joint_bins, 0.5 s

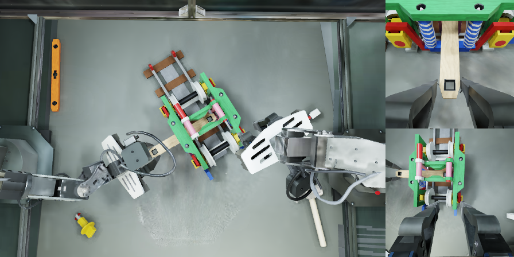R joints -5 -15 24 -13 62 -122, 72 -123 204, 21 30 -93, 55 -82 -14, 33. L joints -12 -2 49 -104 -31 71, 30 96 70, 37 -60 -71, -85 -53 0, 25. Camera -4 0 845, 13 -1 -99, 1 -100 1

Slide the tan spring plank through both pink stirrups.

128 128 128 128 128 128 130 144 142 111 128 138 140 0
